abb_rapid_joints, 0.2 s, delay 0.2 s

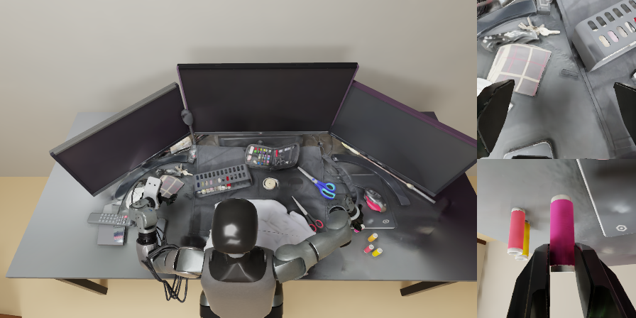R joints -73 -73 97 35 0 30 66, 213 -460 76, -25 -58 -78, 91 -41 2, 16. L joints -21 55 37 -23 -5 83 -67, 282 298 172, 73 -25 -63, -30 -95 4, 82. Camera -188 -16 1130, 55 4 -83, 5 -100 -1
T_ROB_R: MoveAbsJ [-72.5,-72.7,96.6,34.6,-0.4,30.0,66.0], vmax, fine, tool0;
T_ROB_R: g_MoveTo 15.6;
T_ROB_L: MoveAbsJ [-21.1,55.1,36.7,-23.5,-4.7,82.6,-66.6], vmax, fine, tool0;
T_ROB_L: g_MoveTo 81.6;

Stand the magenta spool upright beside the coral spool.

T_ROB_R: MoveAbsJ [-68.9,-67.9,98.3,46.3,-1.4,25.6,64.2], vmax, fine, tool0;
T_ROB_R: g_MoveTo 0.0;
T_ROB_L: g_MoveTo 81.8;
